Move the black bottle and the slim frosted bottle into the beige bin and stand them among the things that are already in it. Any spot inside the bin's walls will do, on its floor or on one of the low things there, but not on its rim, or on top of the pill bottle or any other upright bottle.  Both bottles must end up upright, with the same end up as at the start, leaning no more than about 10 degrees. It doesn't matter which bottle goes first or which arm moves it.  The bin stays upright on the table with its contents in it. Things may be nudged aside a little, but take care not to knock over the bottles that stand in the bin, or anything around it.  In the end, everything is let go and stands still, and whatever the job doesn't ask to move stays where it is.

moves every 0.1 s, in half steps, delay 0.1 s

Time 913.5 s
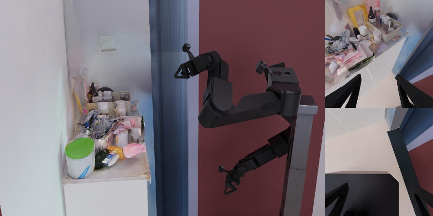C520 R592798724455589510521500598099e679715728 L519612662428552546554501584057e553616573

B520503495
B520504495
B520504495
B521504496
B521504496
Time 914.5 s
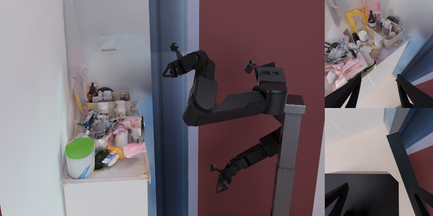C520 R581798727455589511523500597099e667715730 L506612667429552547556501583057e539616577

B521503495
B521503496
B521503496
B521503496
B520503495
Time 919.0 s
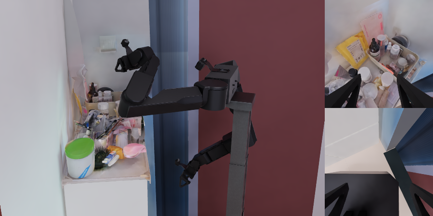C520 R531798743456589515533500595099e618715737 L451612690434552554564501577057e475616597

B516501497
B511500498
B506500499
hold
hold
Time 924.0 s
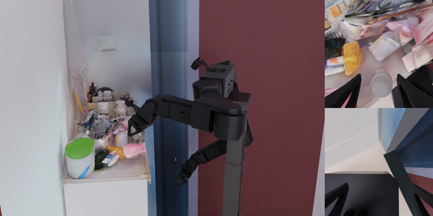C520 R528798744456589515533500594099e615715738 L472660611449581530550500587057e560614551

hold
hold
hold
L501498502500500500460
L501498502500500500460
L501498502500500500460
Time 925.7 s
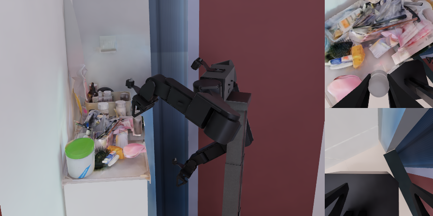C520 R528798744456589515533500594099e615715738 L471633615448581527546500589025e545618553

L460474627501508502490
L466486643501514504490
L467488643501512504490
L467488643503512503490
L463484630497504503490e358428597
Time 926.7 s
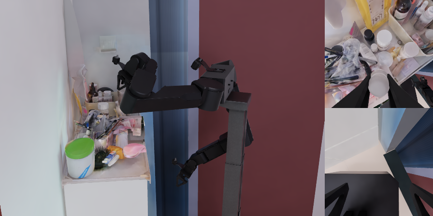C520 R528798744456589515533500594099e615715738 L451630675448581527544499590025e479604592

L430484614496482501490
L427486617501480502490
L428488615501480502490
L428488615501478502490e480464636
L430500608500480500490e488474629
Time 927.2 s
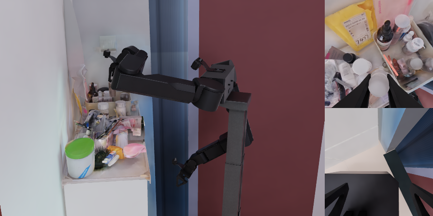C520 R528798744456589515533500594099e615715738 L436629704444581519532500595025e468596624

L434504602499484503490
L449520577503488501490
L462548556501492497490
L478554527
L485540512
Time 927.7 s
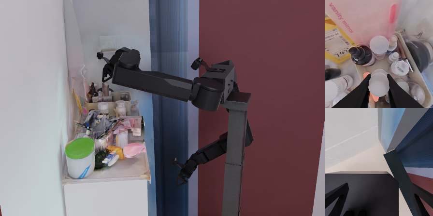C520 R528798744456589515533500594099e615715738 L426640721443581514525501597025e465599646

L496522506
L500512506
L500502506
L500494506
L500490506
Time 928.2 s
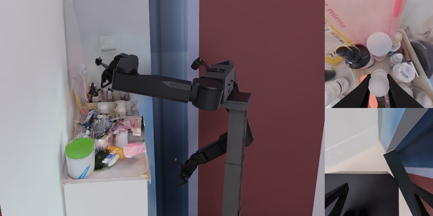C520 R528798744456589515533500594099e615715738 L426643721443581513524501597025e463603647

L500490506
L500490506
L500490506
L500492506
L501494504
L501496502
hold
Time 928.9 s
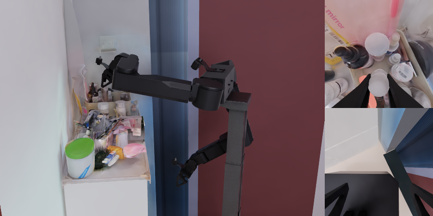C520 R528798744456589515533500594099e615715738 L425642722442580514524500597025e463605647

hold
L500520500
L502542499
L506560500
L508558499
L506536498
L504526499
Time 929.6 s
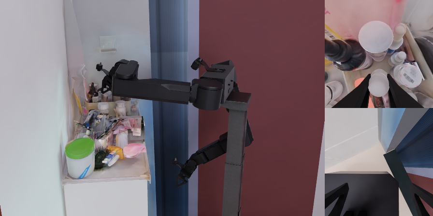C520 R528798744456589515533500594099e615715738 L426652722442581514524500597025e462610647

L501524497
L503526497
L503522497
L503518497
L503514497
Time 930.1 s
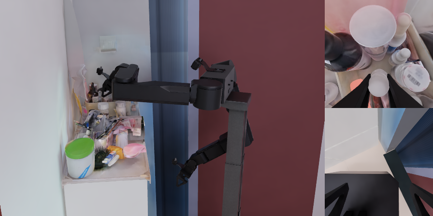C520 R528798744456589515533500594099e615715738 L426657723442580514524500597025e461614648

L503516497
L501516497
L501514497
L503508497
L501502497
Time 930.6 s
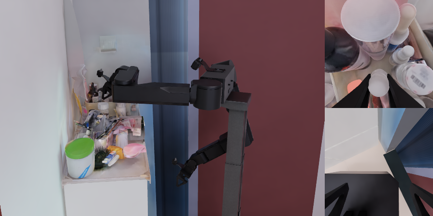C520 R528798744456589515533500594099e615715738 L426659723443581514524500597025e461616648

hold
L501502496
L501502496
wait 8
L500500500500500500521
L500502500500500500521
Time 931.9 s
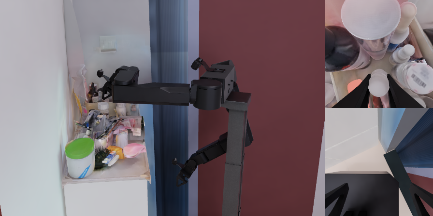C520 R528798744456589515533500594099e615715738 L426659722443581514525500597026e461616647

L500500500500500500518
hold
L500494500
L498494501
L499494503
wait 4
L503488501
L506478500
L513452495500508500500
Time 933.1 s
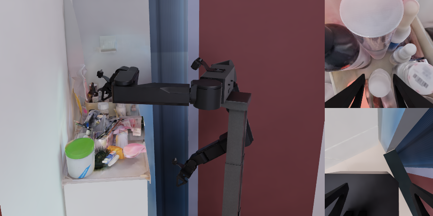C520 R528798744456589515533500594099e615715738 L427657722443581515525500597044e461614644

L523432494499514498500
L529426479495536491500
L535430473493560486500
L525446457488560489500
L517460458484558497500
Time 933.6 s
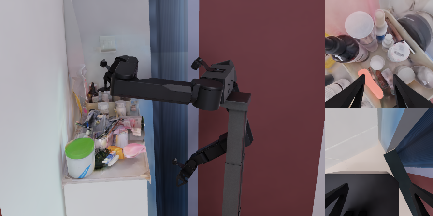C520 R528798744456589515533500594099e615715738 L433644718458587528560503580044e463605634

L515480465478560504500
L509494465475560507500e521462452
L500498460473556507500e522458460
L493496456472552510500
L489496457474552509500
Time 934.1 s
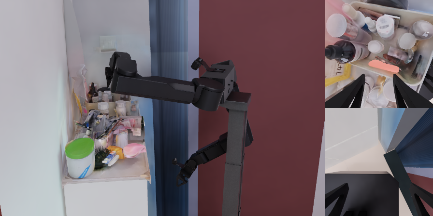C520 R528798744456589515533500594099e615715738 L439641711471591528594521528044e468597621

L490500459474554509500
L487498458474554511500e516464490
L485498459475552513500e518458498
L480498454474552516500
L476504457475552513500
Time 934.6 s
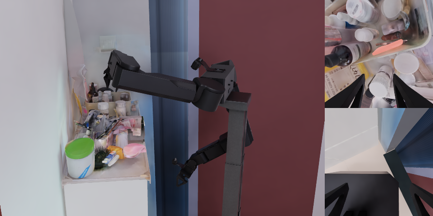C520 R528798744456589515533500594099e615715738 L439642702473594520588532466044e470592618

L475510458475552513500
L477508459478554514500
L484506466479554512500e496506501
L487508469478556510500e490522501
L474514463479538505500
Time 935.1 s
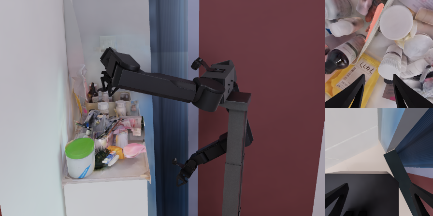C520 R528798744456589515533500594099e615715738 L435644690468594512551527418044e470592618

L466520465482518498500
L458522464483502495500
L463514467485492493500
L464504470485490499500
L470506477489492498500
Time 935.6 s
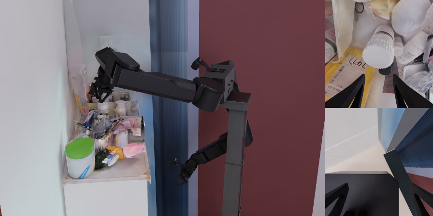C520 R528798744456589515533500594099e615715738 L426649681471596500548514413044e470591620

L479508484492494496500
L490502491495496498500
L493496498
L496496499e505486509
L498496501
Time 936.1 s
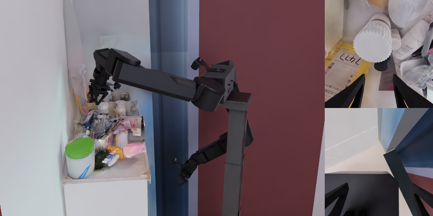C520 R528798744456589515533500594099e615715738 L423651678474596496550510414044e471588623

L498496501
hold
hold
hold
hold
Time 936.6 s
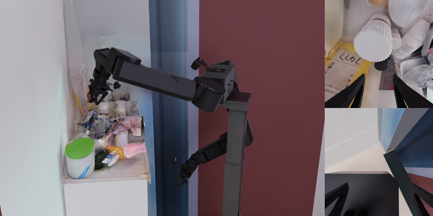C520 R528798744456589515533500594099e615715738 L423650678473596495550509414044e471587624

hold
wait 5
L492514494499498498500
L484530491497496497500
L487542492497494492500e491506518
L494544494497496492500e497498522
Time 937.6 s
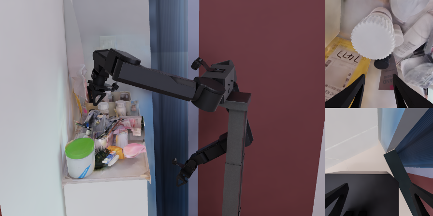C520 R528798744456589515533500594099e615715738 L421654678476597495552509415044e470588625

L491532486491496499500
L495514491
L497514497499498498500
L499518498e505482520
L497520497499498496500e506480523
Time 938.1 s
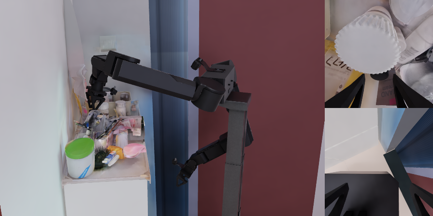C520 R528798744456589515533500594099e615715738 L419660677477597493554507416044e470588628

L497514486491500499500
L500508500
L499510498499498498500
L501514497
L501514497
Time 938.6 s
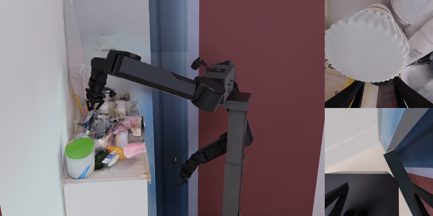C520 R528798744456589515533500594099e615715738 L418661676476597490555505416044e471586631

L503514497e499500509
L504512499e499498509
L503506497
L503498503
hold
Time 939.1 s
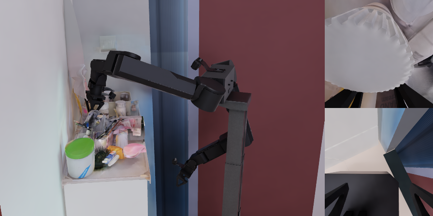C520 R528798744456589515533500594099e615715738 L418663675478597489555503417044e470586632

hold
L503500501499500498460
L503500501499500498460
L501498502500500500470
L499498498500500500472
L499498498500500500473
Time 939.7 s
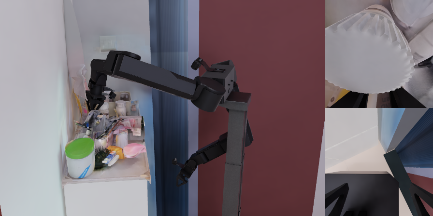C520 R528798744456589515533500594099e615715738 L419663676478597490555503417028e471586632

L499500498500500500473
L497492499
L498484501
L498468505501500504490
L496452512502500506490
L494436525505500509490
L490426538508500512490
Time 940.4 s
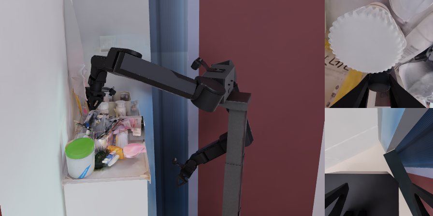C520 R528798744456589515533500594099e615715738 L418656677476597490555505417028e473582633

L494422543513500512490
L499420545514498510490
L509418548513498508490
L513416555513496506490
L537440574507496502490
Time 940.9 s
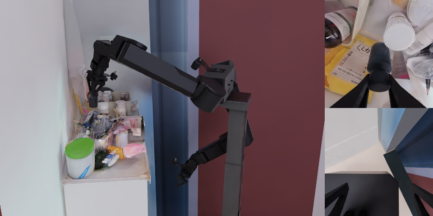C520 R528798744456589515533500594099e615715738 L420637688470595501556518419028e479573639

L557468590501494497490
L565490594492494501490
L569496592491494499490
L561498589489494500490e537486599
L557506596490494497490e520510593
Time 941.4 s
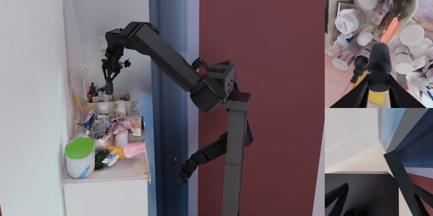C520 R528798744456589515533500594099e615715738 L439632713474597498562515423028e490564661

L542520600494496494490
L533528599489496493490
L514538565488494496490
L496546537492494496490
L498534511495496493490
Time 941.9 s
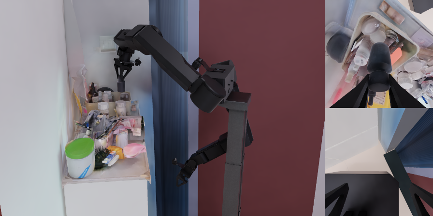C520 R528798744456589515533500594099e615715738 L448638733480597489565505424028e492571680

L493524505
L499514503e484516497
L501508502e485512495
L508510504502500493490
L499506498
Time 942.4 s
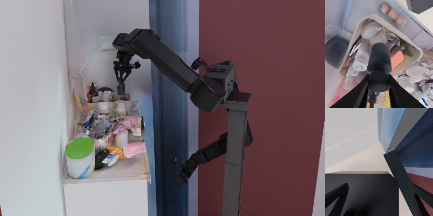C520 R528798744456589515533500594099e615715738 L448641734480597488565504424028e490574682

L497504497
L497504499
L499506498
L499504498
hold
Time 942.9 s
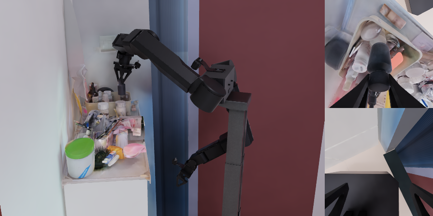C520 R528798744456589515533500594099e615715738 L447641733481597488565503424028e489575682

hold
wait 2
L497512499
L497526499
L499542496
L506548500e455536469
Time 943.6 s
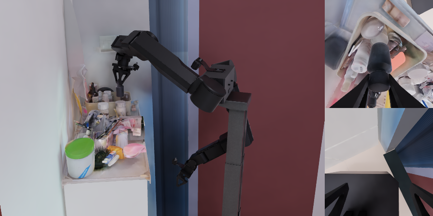C520 R528798744456589515533500594099e615715738 L445646733478597486567505426028e486578680

L513542502e453538468
L518540504504502492490
L511522502
L513510506
L508510504e483516487
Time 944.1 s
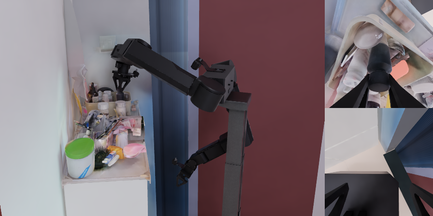C520 R528798744456589515533500594099e615715738 L445653733480597487567504426028e480583677

L509512501e481518488
L511512502502504495490
L510506503
L509508501
L509508501
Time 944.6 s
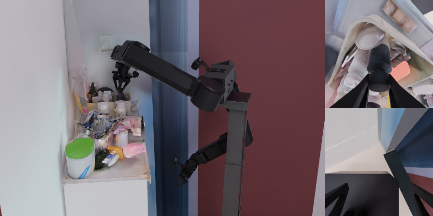C520 R528798744456589515533500594099e615715738 L445653733480597488567505426028e478585675

L510508503
L509506501
L509506501
L507506502
L507506502
L506506500
L506506500
L506506500
L504506501
L504506501
L504506501
L504506501
L504506501
L504506501
L504506501
L506498500
L509490501
L511492502
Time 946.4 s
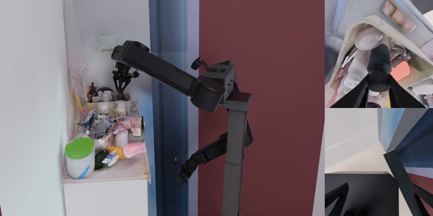C520 R528798744456589515533500594099e615715738 L446653733481597488566504425028e478585675

L510494503
L508498504
L505504502
L505504502
L505504502
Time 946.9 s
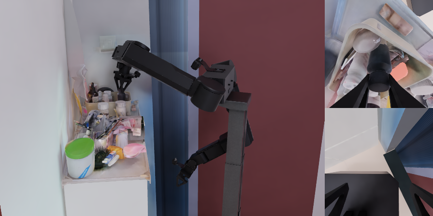C520 R528798744456589515533500594099e615715738 L447654733480597488566504425028e478585675

L504502501
L504502501
L504504501
L504502501
L504502501
L503502501
L503502501
L503502501
L503502501
L503502501
L503502501
L503502501499500498522
L503502501499500498522
L501502502500500500519
L498492501
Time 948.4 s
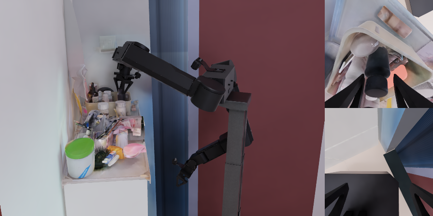C520 R528798744456589515533500594099e615715738 L448656733482598488566503425048e478586675

L496486501
L496488501
L494488502
L496482501
L498476501503498503500
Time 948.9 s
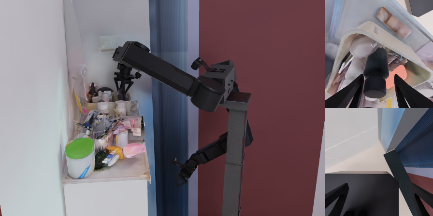C520 R528798744456589515533500594099e615715738 L448655733481597488565503424048e478584674

L501454502506498504500
L504438499510498503500
L508434474518482498500
L513438453526466491500
L514446427528460488500
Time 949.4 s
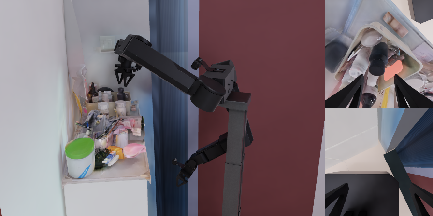C520 R528798744456589515533500594099e615715738 L450641731482598498575512435048e481576665

L523456426529458485500
L529474420526460482500
L530486417523460481500e493500362
L527492420522464484500e493514367
L533490433525468481500
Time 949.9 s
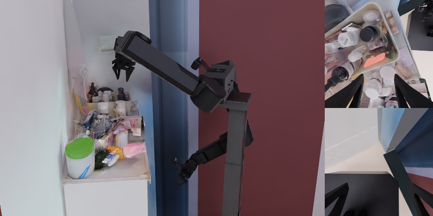C520 R528798744456589515533500594099e615715738 L453633714491598519596514475048e482570636

L529494445518474485500
L522488454514480493500e508516421
L516494469510486492500e501522442
L514498480508494493500
L507506491502496495500
